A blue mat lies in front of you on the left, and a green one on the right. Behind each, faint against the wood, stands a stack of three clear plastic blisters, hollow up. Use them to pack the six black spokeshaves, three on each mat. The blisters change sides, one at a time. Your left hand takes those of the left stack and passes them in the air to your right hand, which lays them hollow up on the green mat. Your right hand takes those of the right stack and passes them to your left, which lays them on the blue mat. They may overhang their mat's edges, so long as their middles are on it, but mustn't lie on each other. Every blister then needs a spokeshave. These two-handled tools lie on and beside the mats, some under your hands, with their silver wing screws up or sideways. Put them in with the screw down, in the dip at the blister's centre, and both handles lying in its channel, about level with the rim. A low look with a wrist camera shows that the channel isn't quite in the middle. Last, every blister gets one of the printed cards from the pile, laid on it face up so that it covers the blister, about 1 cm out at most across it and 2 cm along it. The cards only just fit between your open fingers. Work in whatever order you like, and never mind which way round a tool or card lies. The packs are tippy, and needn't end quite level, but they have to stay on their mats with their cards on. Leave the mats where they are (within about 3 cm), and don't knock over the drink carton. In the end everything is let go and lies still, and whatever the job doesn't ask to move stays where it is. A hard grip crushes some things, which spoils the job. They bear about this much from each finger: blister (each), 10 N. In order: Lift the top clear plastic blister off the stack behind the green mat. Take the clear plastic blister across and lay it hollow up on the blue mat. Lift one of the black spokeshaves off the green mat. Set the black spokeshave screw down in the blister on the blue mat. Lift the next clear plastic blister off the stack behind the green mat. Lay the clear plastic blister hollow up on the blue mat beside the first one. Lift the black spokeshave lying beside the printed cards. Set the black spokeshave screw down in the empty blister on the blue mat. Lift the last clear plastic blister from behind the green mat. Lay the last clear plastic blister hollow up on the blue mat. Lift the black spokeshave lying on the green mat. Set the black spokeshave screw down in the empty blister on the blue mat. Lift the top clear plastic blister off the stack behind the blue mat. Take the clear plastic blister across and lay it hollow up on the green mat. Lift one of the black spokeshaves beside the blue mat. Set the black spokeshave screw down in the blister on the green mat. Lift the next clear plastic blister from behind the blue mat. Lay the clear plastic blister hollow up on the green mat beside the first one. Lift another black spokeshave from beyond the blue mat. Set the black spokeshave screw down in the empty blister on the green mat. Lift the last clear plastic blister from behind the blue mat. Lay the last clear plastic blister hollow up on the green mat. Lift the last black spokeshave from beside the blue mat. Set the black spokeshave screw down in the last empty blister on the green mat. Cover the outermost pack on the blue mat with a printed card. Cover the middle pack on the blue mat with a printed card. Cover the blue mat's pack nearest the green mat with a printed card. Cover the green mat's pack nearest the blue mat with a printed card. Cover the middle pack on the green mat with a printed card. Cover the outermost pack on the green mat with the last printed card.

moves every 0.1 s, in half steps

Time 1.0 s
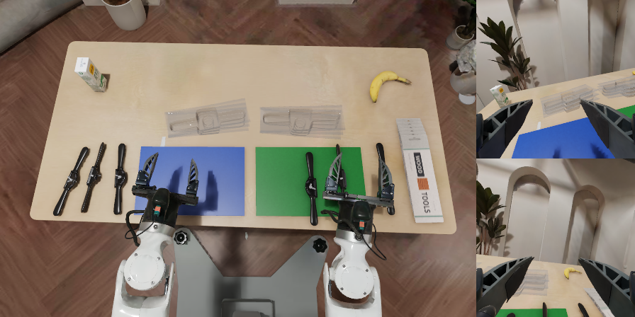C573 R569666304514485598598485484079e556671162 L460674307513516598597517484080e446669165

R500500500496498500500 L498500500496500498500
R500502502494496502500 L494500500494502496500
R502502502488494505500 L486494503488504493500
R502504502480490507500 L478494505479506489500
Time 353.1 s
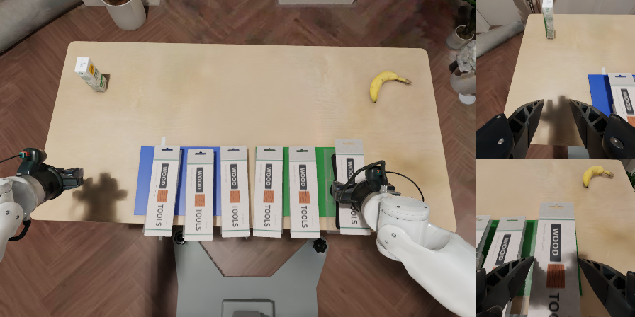C573 R573694294501586551600500498074e618616204 L394680300500586550600500500042e384602193

R472522496
R476520496
R486522495
R494524496
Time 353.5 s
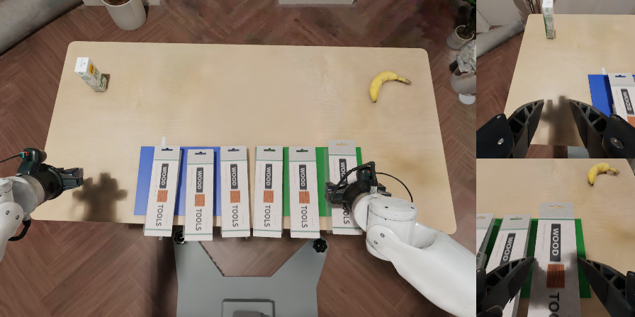C573 R569697294501586551600500498074e617618206 L394680300500586550600500500042e384602193

R494522494
R496520496
R498520496
R500520496
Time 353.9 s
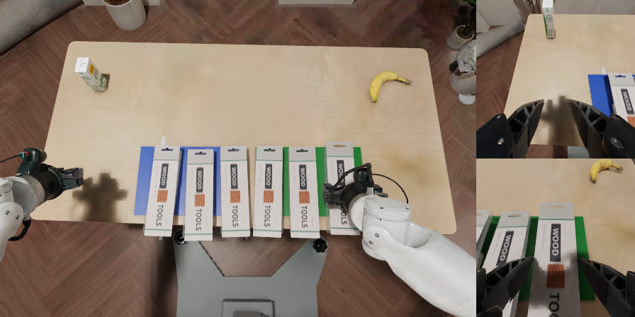C573 R569700294501586551600500498074e616619206 L394680300500586550600500500042e384602193

R500518496
R500518496
R500518494e498514496
R498514494e498512496
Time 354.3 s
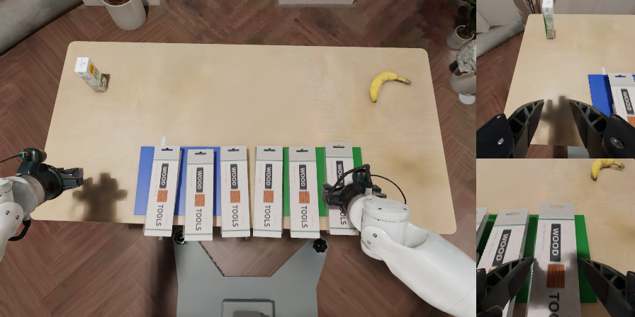C573 R569702294501586551600500498074e616620206 L394680300500586550600500500042e384602193

R498510494
R500506496
R500506498
R500506498
R500504498
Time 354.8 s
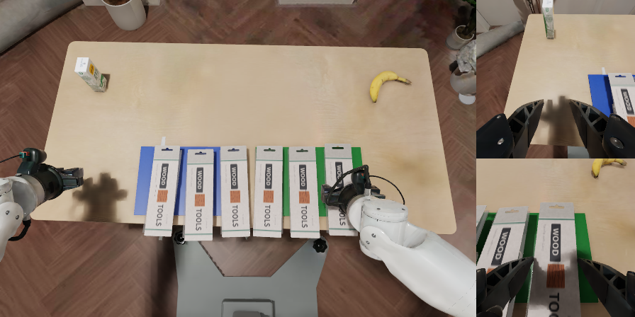C573 R569703294501587550600500498074e615621206 L394680300500586550600500500042e384602193

hold
hold
hold
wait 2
R500500500500500500514
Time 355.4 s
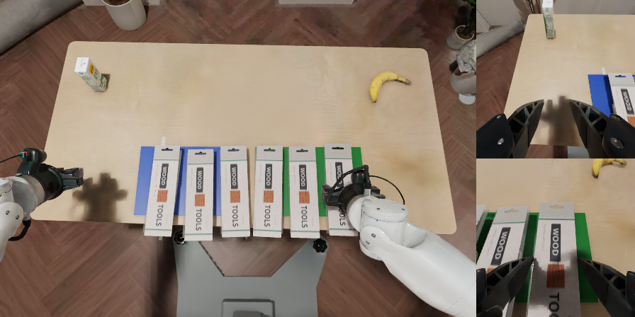C573 R569703294501587550600500498074e615621206 L394680300500586550600500500042e384602193

R500500500500500500506
R500500500500500500505
hold
hold
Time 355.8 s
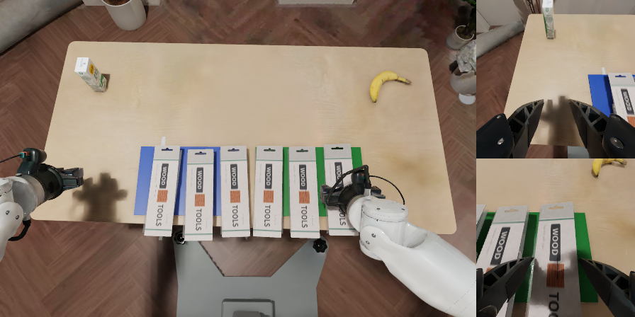C573 R569703294501587550600500498079e616621206 L394680300500586550600500500042e384602193

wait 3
R500492500
R500484500
R504466502
R512452503
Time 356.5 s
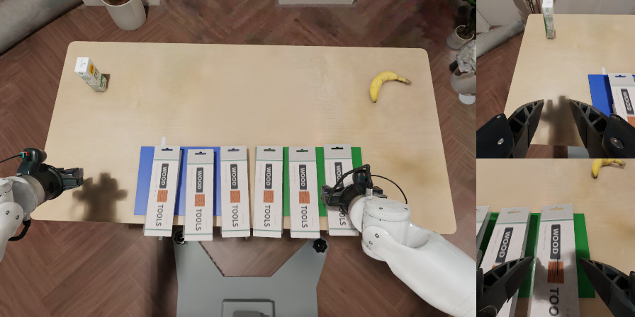C573 R569699293501587549600500498079e616619205 L394680300500586550600500500042e384602193

R526448504
R536450502
R546458501
R552462501
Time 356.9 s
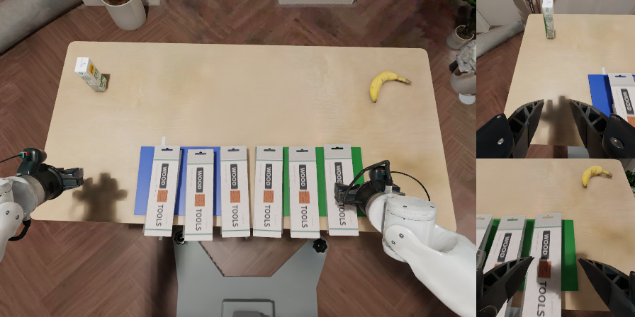C573 R576691293501587549600500499079e619615201 L394680300500586550600500500042e384602193

R556466498
R556466498
R556466500
R556464500
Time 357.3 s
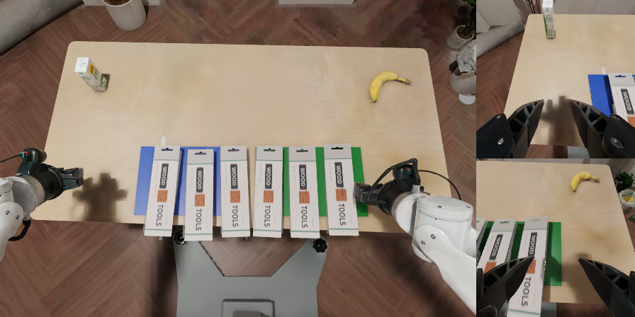C573 R586686292500587549600500499079e622611195 L394680300500586550600500500042e384602193

R558464500
R558466500
R556468500
R550470501
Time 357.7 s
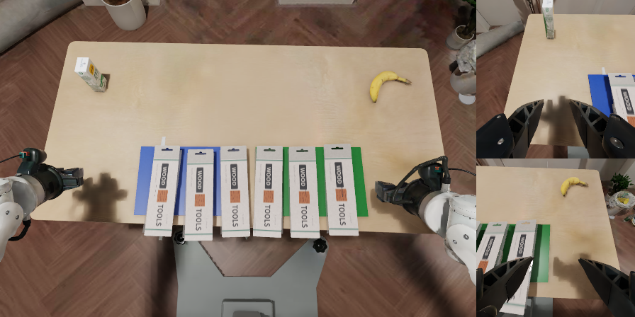C573 R596680291501587549600500499079e624608190 L394680300500586550600500500042e384602193

R536476502
R530480500
R526482500
R526484500
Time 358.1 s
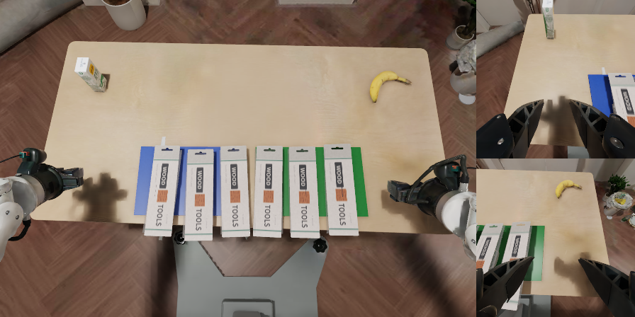C573 R601677291501587549600500499079e624606187 L394680300500586550600500500042e384602193

R516488501
R514490501
R514488501
R514490501
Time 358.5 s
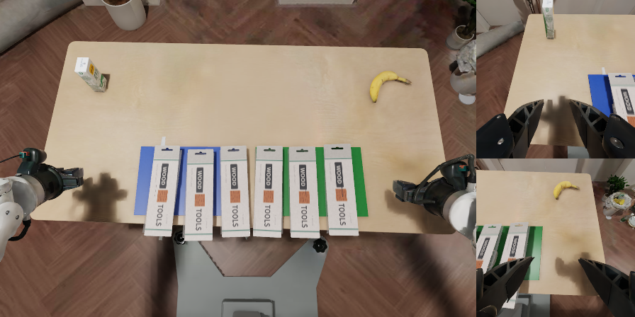C573 R603676291501587549600500499079e625606186 L394680300500586550600500500042e384602193

R512490501
R512492501
R514490503
R514490501
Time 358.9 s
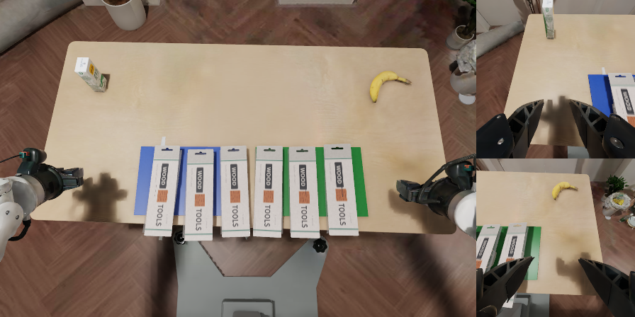C573 R605675291501587549600500499079e625605186 L394680300500586550600500500042e384602193

R510492501
R506494502
R502494502
R502494502
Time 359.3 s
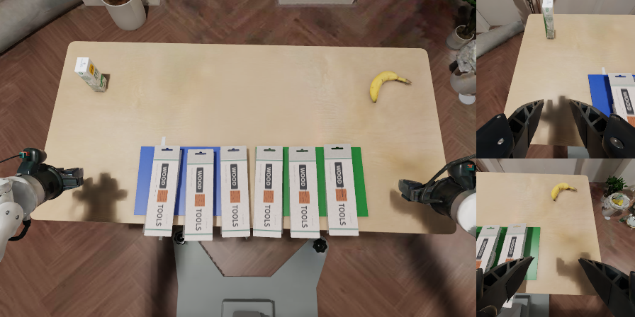C573 R606674291501587550600500498079e625605185 L394680300500586550600500500042e384602193

hold
hold
hold
hold
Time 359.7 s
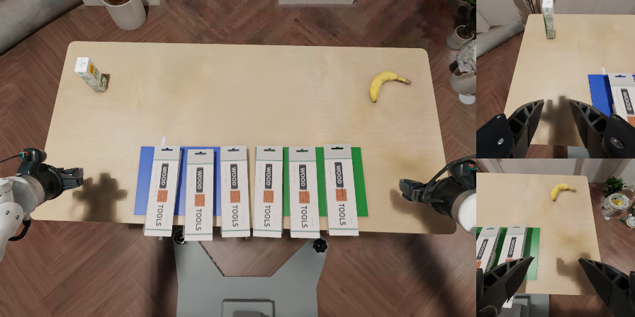C573 R606674291501587550600500498079e625605185 L394680300500586550600500500042e384602193

hold
hold
hold
hold
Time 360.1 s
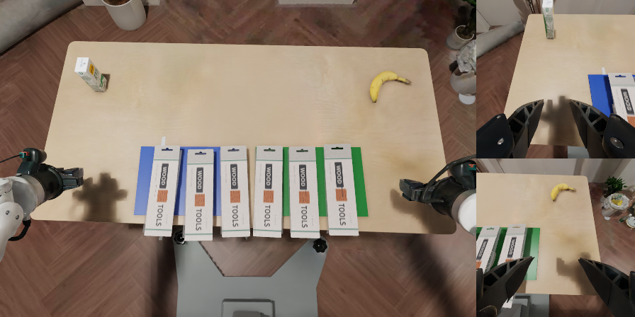C573 R606674291501587550600500498079e625605185 L394680300500586550600500500042e384602193

hold
hold
hold
hold
